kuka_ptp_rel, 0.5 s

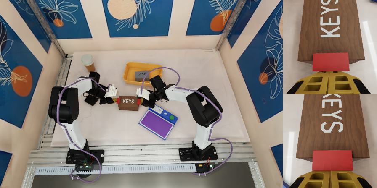R joints 34 106 60 -15 -32 -42, 300 -10 51, 6 68 -73, 99 -11 -2, 0. L joints -6 108 66 -46 44 88, 317 155 53, -6 -70 -72, -100 8 0, 0. Camera -172 -12 961, 51 0 -86, -2 -100 -2

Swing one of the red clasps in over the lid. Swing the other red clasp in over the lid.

R: PTP_REL {A1 -0.10, A2 0.30, A3 0.24, A4 -0.45, A5 -0.10, A6 -0.09}
L: PTP_REL {A1 0.10, A2 -0.02, A3 -0.01, A4 -0.13, A5 0.03, A6 0.13}
L: GRIP(0.4)
